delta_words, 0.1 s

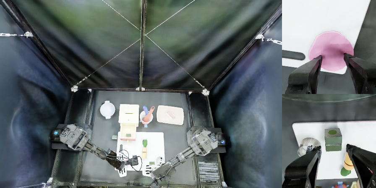R 110 1156 4, 0 99 10, -100 1 -1, 42. L -103 1210 31, 8 100 3, 19 1 -98, 41. Camera 1236, 2 90 44, 100 -2 0

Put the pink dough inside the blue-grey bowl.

R right 1 down 12 tipaway 0 open 7 L left 10 down 16 away 4 ccw 1 tipleft 1 close 1
